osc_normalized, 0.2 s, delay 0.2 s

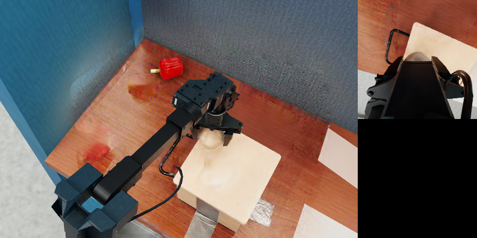R 352 -13 149, 1 0 -100, 42 -91 0, 48. Camera 4 -193 879, 40 30 -87, 59 -81 0

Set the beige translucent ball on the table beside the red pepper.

[0.126, 0.103, -0.029, 0.006, -0.028, 0.009, -0.43]
